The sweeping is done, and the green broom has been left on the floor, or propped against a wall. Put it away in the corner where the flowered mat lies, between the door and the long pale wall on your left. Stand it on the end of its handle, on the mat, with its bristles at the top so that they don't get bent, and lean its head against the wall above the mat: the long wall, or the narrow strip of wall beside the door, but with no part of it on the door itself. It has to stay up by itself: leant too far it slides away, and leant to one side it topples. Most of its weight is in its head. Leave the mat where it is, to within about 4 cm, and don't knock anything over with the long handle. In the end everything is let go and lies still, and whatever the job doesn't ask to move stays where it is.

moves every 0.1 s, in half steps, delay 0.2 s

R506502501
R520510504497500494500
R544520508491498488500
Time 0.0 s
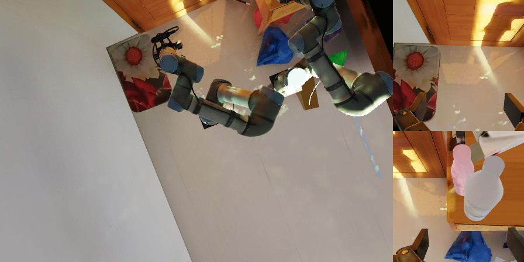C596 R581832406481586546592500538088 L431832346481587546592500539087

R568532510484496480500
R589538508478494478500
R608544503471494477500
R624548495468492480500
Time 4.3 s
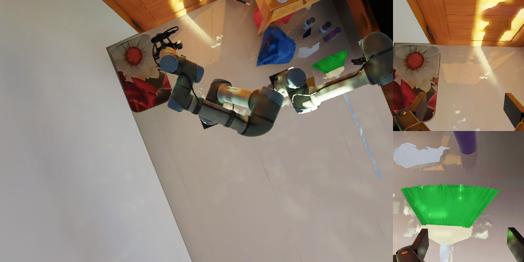C596 R733985359473592527588513545088 L431833346481587546592500539087

R475614401511506492500
R470596417508506493500
R471576436507504492500
R476554452506502494500
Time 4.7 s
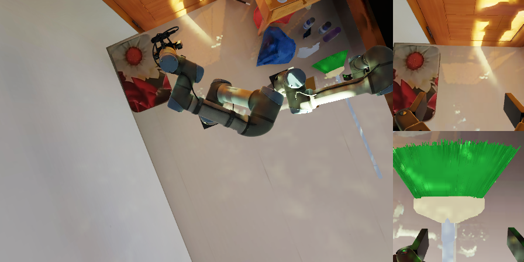C596 R731999339479591536591504542088 L431833346481587546592500539087

R484532471
R492514486
R496504495
hold
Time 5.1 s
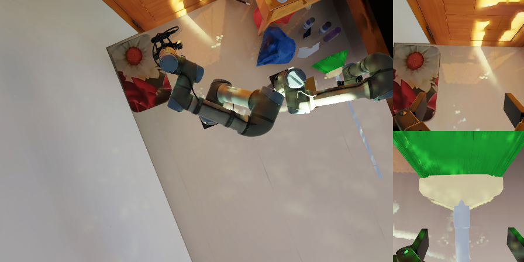C596 R727999331483590539591500541088 L431833346481587546592500539087

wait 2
R495512502
R492522507
R490530510500500500488
R493530512500500500488
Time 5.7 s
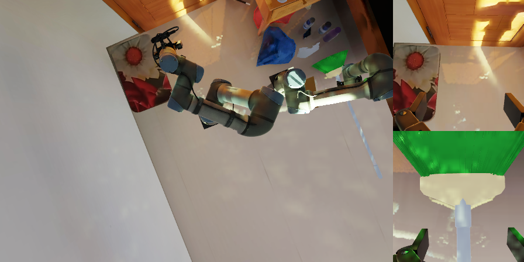C596 R727999331483590539591500541088 L431833346481587546592500539087

R493530512500500500481
R495530513500500500493
R495528513500500500486
R495528513500500500493
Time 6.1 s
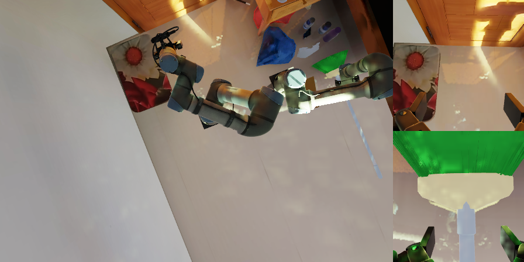C596 R725999333483590539591500541072 L431833346481587546592500539087

R495526513500500500487
R496526511500500500494
R497520510500500500488
R498518508500500500493
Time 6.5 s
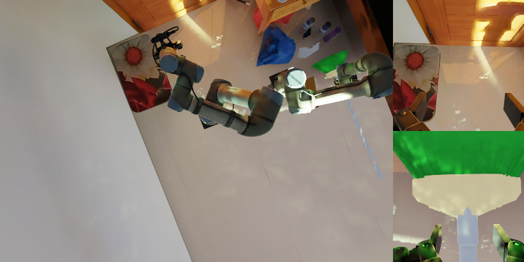C596 R724999335483590539591500541058 L431833346481587546592500539087

R498512508500500500489
R499512506500500500495
R499508506500500500494
R500508504
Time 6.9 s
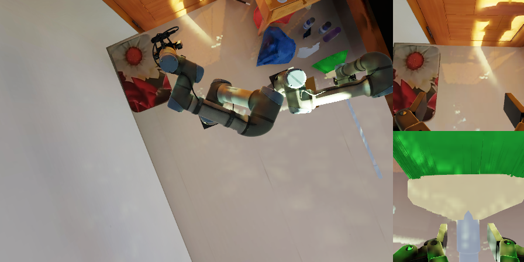C596 R723999337482590539591500541046 L431833346481587546592500539087

R499504502
hold
R500500500500500500460
R500500500500500500460
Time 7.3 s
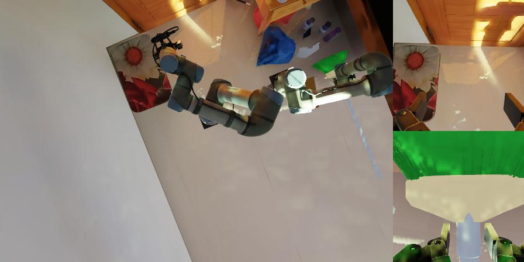C596 R723999337482590539591500541043 L431833346481587546592500539087

R500500500500500500460
R500500500500500500474
R500500500500500500476
R500500500500500500476
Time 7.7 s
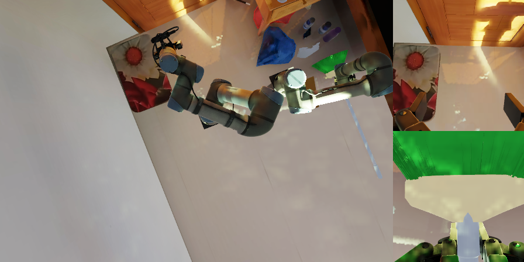C596 R723999337483590539591500541024 L431833346481587546592500539087

R500500500500500500476
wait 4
R500488500
R500476500
R502466501
R503474502
R502474501
R502472501
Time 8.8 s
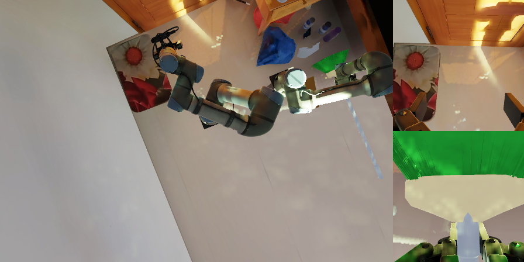C596 R723999337482590539591500541024 L431833346481587546592500539087

R502464501
R502476501
R502476501
R502474501
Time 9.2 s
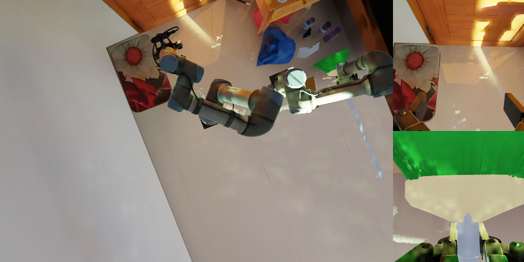C596 R723999337482590539591500541024 L431833346481587546592500539087

R502464501
R502474501
R502486501
R502496501
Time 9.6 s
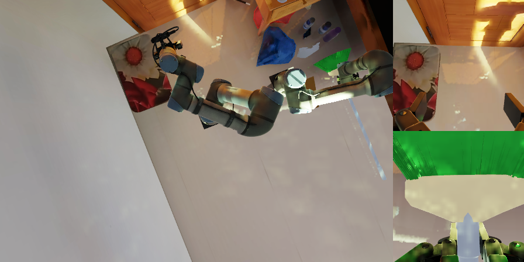C596 R723999337482590539591500541024 L431832346481587546592500539087

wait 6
R503498495
R511494481500504496490
R523484458500512488490
R536474435498520483490
R542464411498528478490
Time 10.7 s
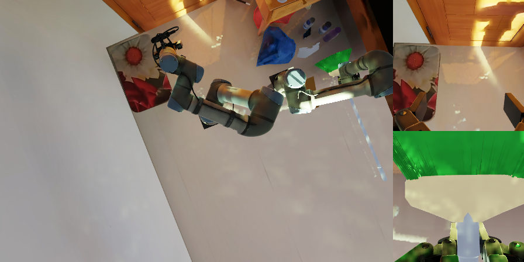C596 R724999335484591539592499540024 L431832346481587546592500539087

R548454389498532474490
R548444364499538470490
R545430344495542468490
R535418325494548465490
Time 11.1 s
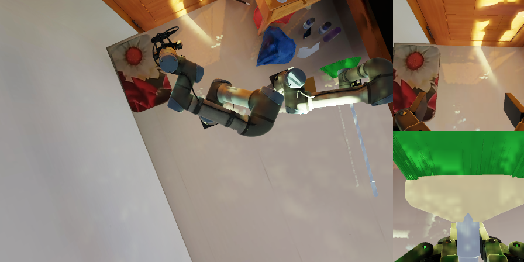C596 R732999319504592539596486523024 L431832346481587546592500539087

R523404309492552461490
R506394295491556458490
R486382286489558457490
R462372280489560457490
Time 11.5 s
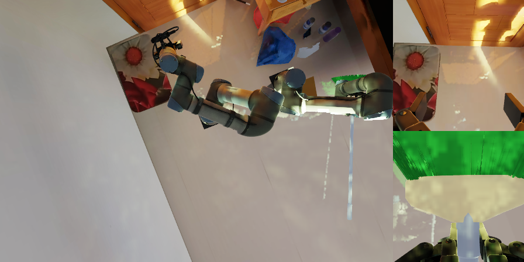C596 R738994282540588527592461491024 L431832346481587546592500539087

R437362280488560456490
R414356288486562456490
R390348299483562456490
R370346314482560458490
